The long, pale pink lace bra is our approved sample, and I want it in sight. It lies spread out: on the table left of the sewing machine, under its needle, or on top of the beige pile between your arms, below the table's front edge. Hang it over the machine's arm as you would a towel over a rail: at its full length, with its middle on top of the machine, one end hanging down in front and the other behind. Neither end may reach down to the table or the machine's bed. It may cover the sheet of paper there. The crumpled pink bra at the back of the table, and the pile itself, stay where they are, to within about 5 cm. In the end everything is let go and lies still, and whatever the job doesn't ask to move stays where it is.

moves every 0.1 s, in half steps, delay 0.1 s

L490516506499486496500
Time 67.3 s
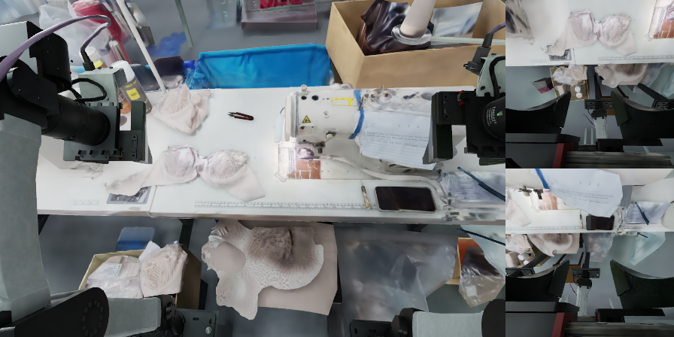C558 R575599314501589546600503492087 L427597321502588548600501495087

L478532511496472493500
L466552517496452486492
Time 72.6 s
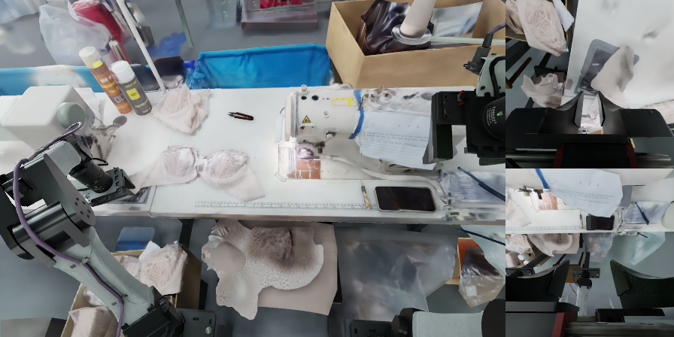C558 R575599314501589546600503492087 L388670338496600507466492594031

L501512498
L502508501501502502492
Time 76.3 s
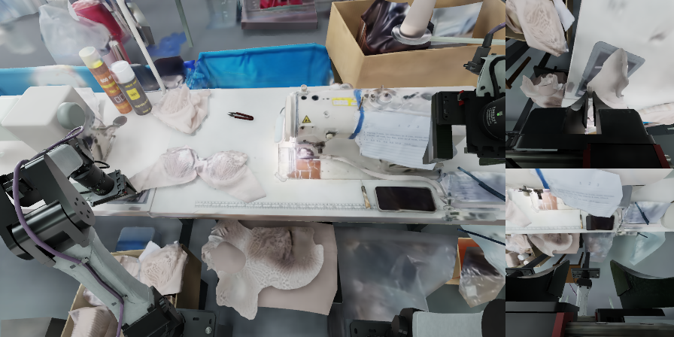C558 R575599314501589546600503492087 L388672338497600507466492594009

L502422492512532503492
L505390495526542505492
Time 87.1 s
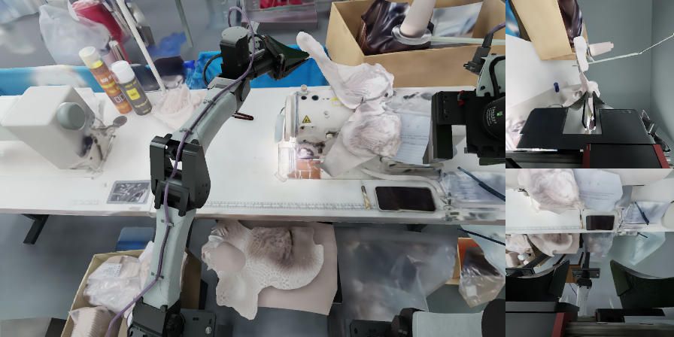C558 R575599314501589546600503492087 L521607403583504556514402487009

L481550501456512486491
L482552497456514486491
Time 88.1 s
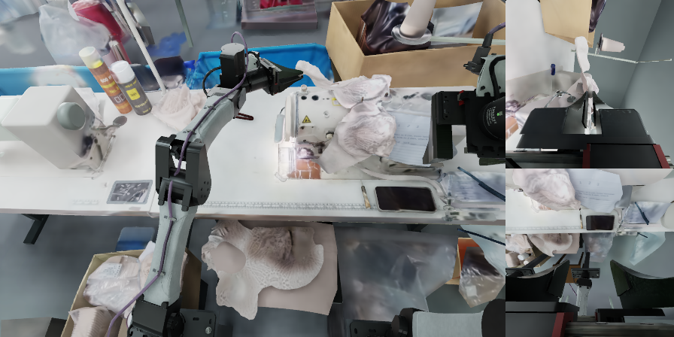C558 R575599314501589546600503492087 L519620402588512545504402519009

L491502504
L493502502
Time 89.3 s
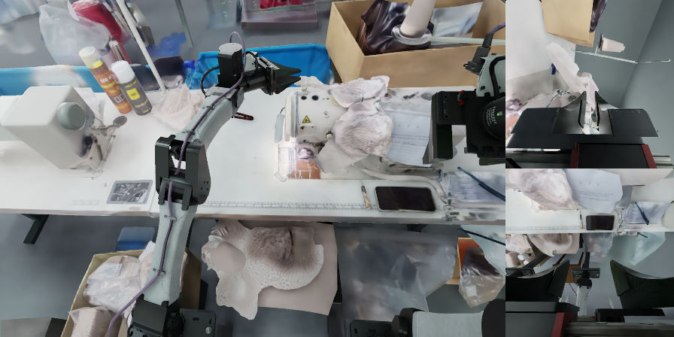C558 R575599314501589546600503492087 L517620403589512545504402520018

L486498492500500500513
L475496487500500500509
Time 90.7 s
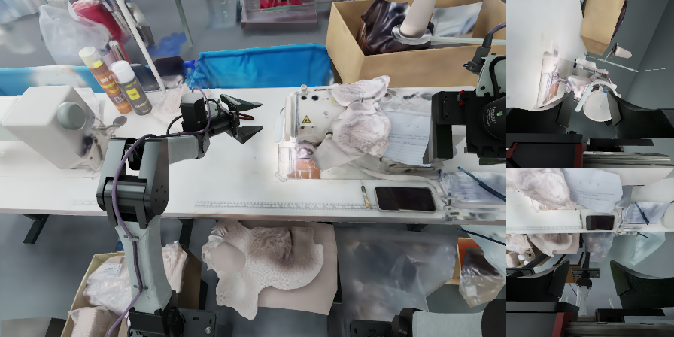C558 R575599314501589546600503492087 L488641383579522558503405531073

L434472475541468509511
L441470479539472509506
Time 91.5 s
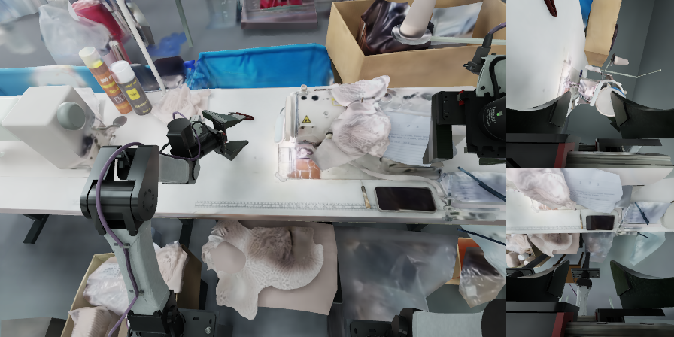C558 R575599314501589546600503492087 L477647378567518572503402522086

L496452499518496503500
L498470499512498501500
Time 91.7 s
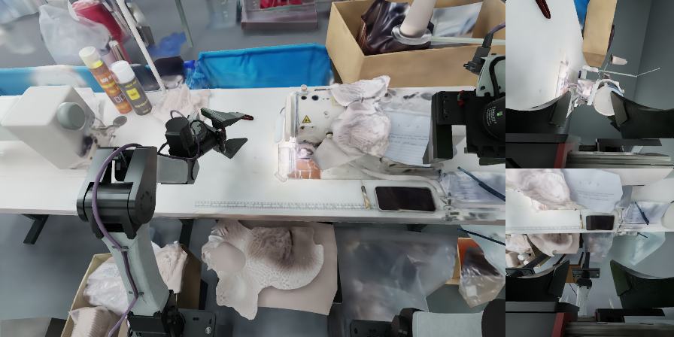C558 R575599314501589546600503492087 L476643378566515573503402517086

L498490499
L501506498
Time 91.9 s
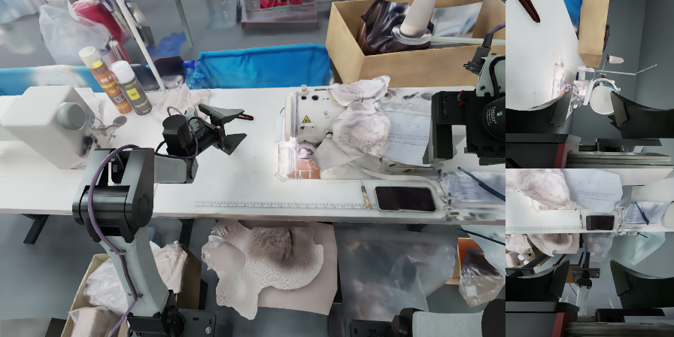C558 R575599314501589546600503492087 L476640378566512574504401513086

L501508498
L501506498
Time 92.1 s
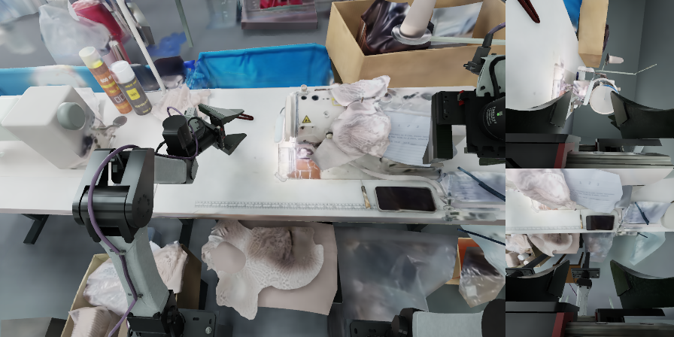C558 R575599314501589546600503492087 L476640378566512574504401512086

L500504500
L500504500
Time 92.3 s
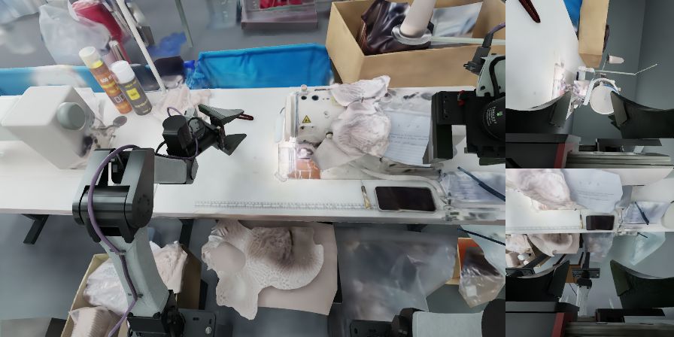C558 R575599314501589546600503492087 L476640378566512574504401513086

L500504500
L500504500
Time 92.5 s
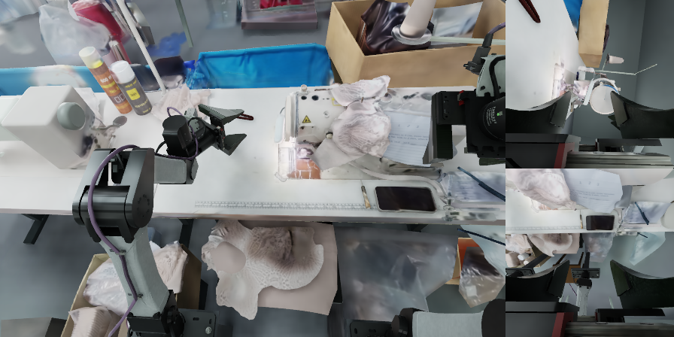C558 R575599314501589546600503492087 L476640378566512574504401513086

L500504500
L500504500
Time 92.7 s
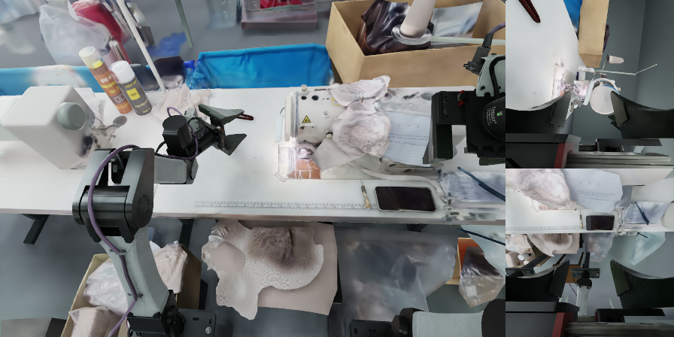C558 R575599314501589546600503492087 L476640378566512574504401513086

L500504500
L500504500
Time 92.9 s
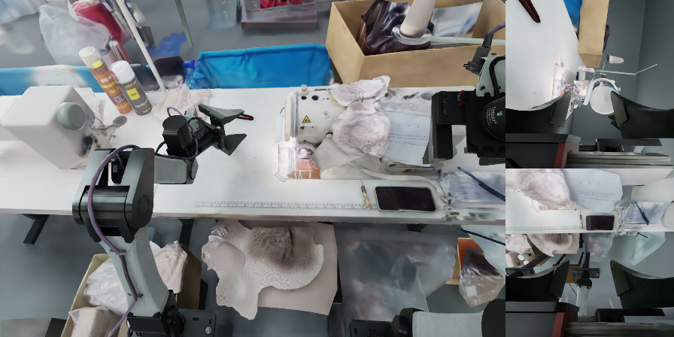C558 R575599314501589546600503492087 L476640378566512574504401513086

L500504500
L500504500
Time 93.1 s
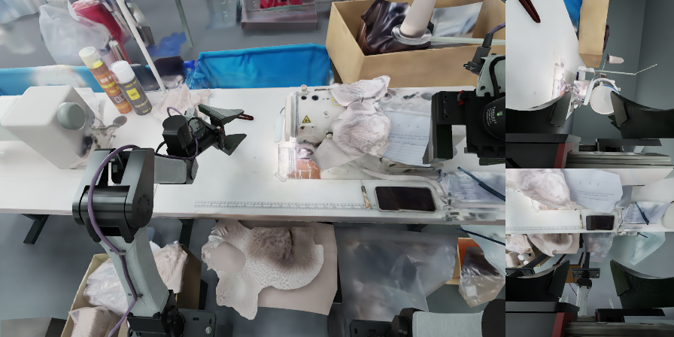C558 R575599314501589546600503492087 L476640378566512574504401513086

hold
L500504500
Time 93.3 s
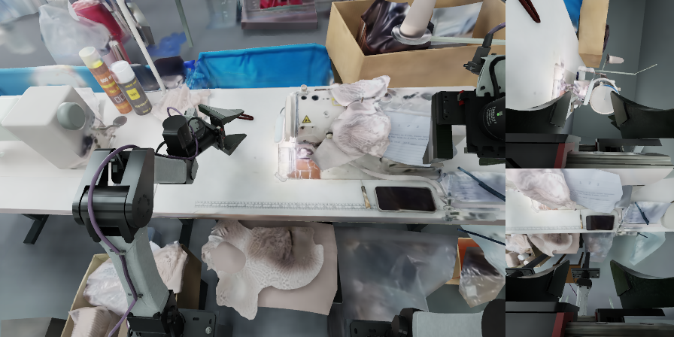C558 R575599314501589546600503492087 L476640378566512574504401513086

L500504500
L500504500
L500504500
done
